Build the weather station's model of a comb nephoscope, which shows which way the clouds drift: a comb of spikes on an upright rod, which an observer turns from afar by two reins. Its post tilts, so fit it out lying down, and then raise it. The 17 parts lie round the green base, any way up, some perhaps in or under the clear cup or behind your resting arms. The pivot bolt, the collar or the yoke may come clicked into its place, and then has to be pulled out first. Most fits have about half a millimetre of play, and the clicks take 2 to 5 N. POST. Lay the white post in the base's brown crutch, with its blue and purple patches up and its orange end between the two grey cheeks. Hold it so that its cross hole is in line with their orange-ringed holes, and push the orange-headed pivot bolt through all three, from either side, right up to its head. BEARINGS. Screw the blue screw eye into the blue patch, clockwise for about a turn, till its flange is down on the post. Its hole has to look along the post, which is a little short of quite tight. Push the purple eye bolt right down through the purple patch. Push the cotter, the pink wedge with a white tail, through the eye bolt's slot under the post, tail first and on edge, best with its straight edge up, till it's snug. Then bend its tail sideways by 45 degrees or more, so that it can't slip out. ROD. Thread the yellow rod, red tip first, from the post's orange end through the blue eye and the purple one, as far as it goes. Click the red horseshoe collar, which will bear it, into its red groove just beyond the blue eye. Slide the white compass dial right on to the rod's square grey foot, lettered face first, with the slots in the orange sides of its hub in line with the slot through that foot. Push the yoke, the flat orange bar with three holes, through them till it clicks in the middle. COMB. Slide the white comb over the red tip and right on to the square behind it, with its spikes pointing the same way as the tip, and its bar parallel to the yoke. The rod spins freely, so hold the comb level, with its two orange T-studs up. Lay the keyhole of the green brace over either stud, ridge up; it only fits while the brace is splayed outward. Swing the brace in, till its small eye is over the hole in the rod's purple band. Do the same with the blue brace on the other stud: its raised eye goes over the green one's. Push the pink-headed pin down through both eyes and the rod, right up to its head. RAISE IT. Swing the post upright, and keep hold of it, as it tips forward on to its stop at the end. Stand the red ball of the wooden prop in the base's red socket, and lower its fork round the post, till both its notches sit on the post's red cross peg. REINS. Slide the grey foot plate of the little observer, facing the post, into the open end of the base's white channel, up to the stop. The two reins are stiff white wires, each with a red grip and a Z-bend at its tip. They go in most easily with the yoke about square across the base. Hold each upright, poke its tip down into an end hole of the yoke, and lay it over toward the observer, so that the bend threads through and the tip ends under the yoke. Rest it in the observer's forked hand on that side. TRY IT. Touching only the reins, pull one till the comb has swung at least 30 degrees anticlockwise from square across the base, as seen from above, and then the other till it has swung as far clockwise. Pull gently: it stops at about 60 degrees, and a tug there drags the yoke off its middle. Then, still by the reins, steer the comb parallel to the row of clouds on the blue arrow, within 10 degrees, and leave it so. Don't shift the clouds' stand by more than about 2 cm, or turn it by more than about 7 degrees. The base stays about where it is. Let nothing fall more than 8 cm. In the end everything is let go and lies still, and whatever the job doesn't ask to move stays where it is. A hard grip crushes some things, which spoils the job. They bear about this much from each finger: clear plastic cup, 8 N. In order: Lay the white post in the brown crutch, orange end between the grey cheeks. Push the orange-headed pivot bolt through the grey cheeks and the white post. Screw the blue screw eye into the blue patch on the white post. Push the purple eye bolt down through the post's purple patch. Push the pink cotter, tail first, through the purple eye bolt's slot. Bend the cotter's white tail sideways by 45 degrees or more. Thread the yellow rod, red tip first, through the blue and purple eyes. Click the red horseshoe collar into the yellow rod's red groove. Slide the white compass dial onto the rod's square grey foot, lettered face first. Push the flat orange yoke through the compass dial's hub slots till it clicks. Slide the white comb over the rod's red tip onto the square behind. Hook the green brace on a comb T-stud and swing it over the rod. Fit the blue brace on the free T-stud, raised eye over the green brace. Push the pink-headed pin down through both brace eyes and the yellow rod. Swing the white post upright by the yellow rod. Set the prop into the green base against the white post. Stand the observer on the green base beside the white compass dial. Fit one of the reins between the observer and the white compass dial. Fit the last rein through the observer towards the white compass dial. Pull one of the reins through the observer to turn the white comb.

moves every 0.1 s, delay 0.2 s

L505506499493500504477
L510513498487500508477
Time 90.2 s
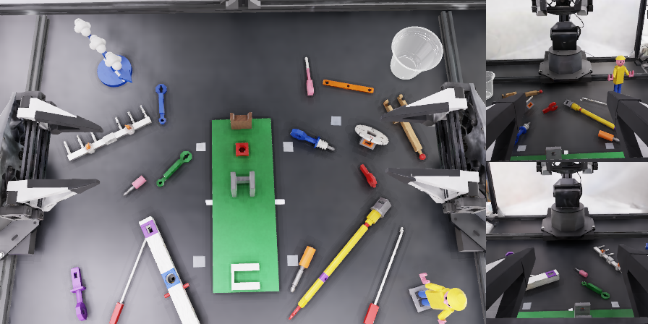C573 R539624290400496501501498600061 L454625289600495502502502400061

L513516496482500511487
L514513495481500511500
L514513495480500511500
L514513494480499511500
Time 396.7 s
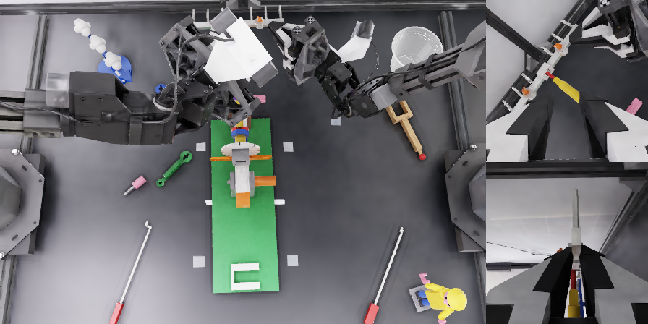C573 R508673366434503575503600499005 L493645335537554576563545437020

R499495491
R499496494
R500495497
R500495499
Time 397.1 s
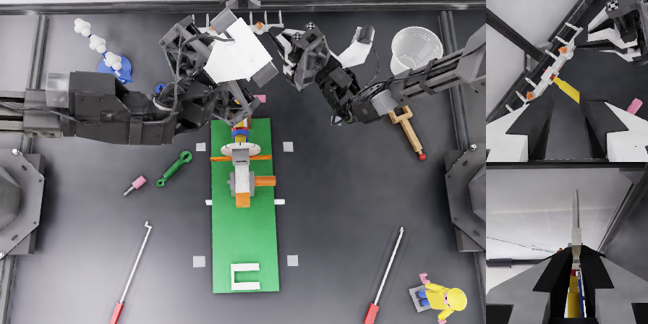C573 R508673363434503575503600499005 L493645335537554576563545437020

R500495499
R500495499
R500495499
R500496499
R500497500
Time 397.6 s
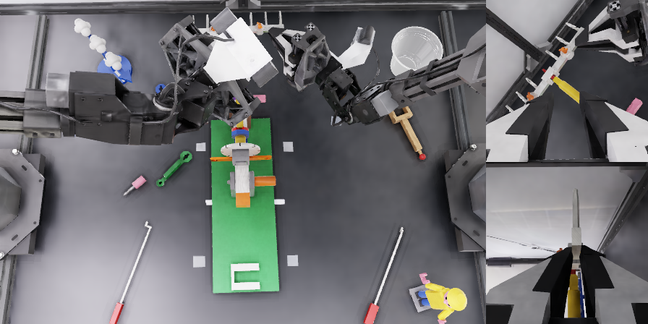C573 R508672362434503575504600500005 L493645335537554576563545437020

R500498500
R499498501
R499498501
R500499500
hold
R500499495
R501500492500500501495
R501501492
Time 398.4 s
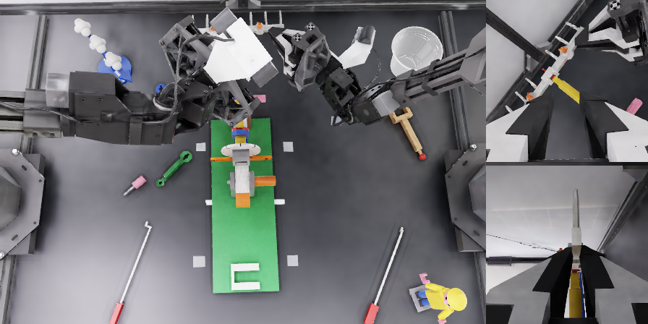C573 R508672362434503575504600500005 L493645335537554576563545437020

R501501492
R501500492
R501501492
R501500494
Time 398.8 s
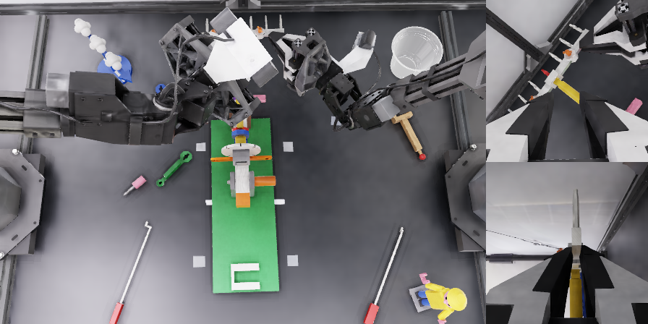C573 R508672359434502575503600500005 L493645335537554576563545437020

R500501496
R500501497
R500501498
hold
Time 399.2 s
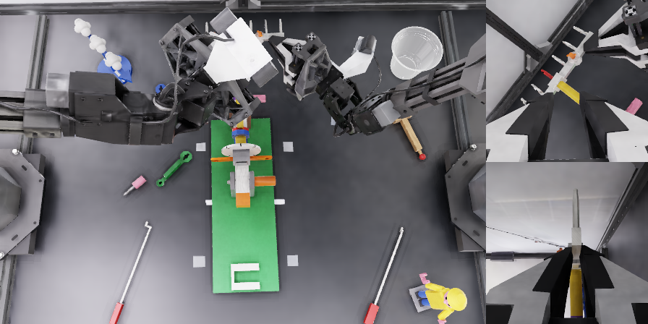C573 R508672358434502575503600500005 L493645335537554576563545437020

R501501500
R502501501
hold
hold
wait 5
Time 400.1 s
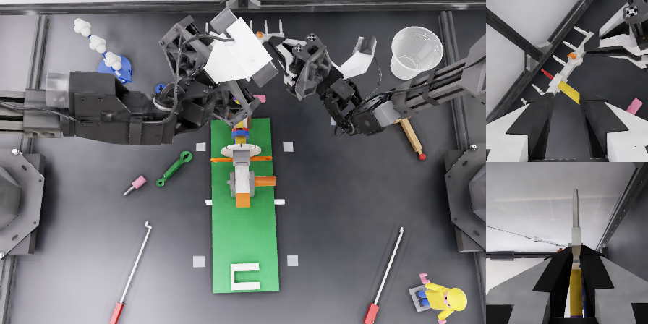C573 R508672357434502575503600500005 L493645335537554576563545437020

hold
R500500501499501501514
hold
hold
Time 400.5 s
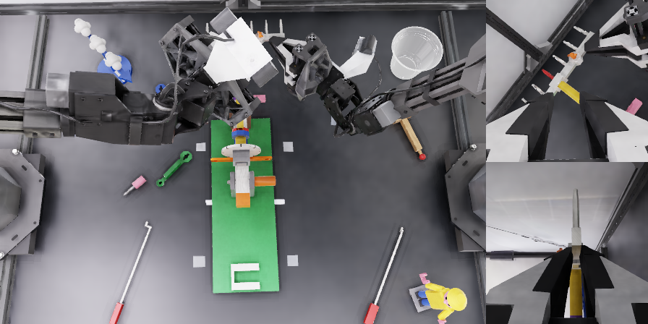C573 R508672357434502575503600501006 L493645335537554576563545437020

R499500500500500500491
R499500500500500500490
R499500500500500500495
hold
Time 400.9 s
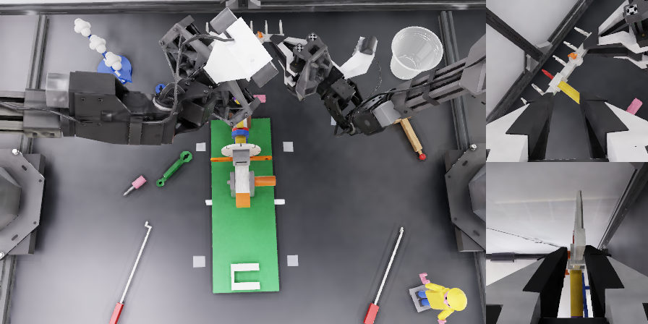C573 R509672358434502575503600500010 L493645335537554576563545437020

hold
hold
R499500500500500500507
R499500500500500500507
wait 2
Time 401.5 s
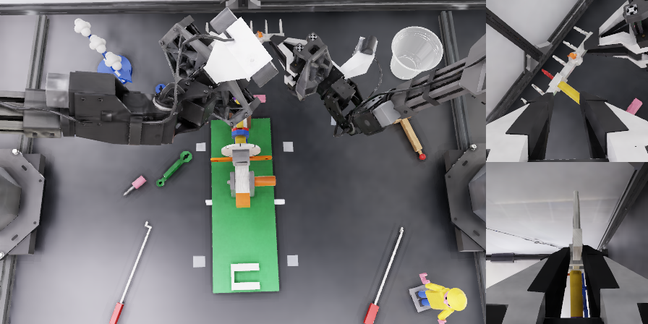C573 R509672358434502575503600500011 L493645335537554576563545437020

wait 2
R504500493
R507500489501499499500
R508500489
R509500490
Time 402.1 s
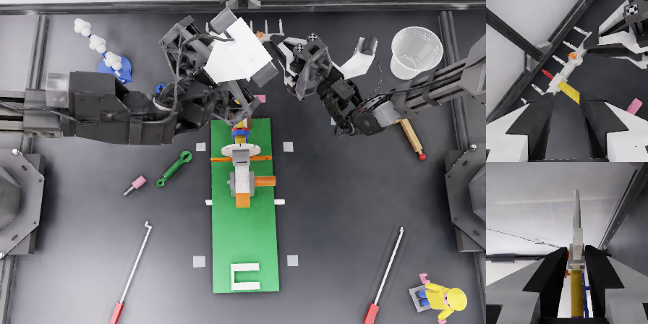C573 R509672357434502575503600500013 L493645335537554576563545437020

R509499491
R509500492
R508500492
R509500492
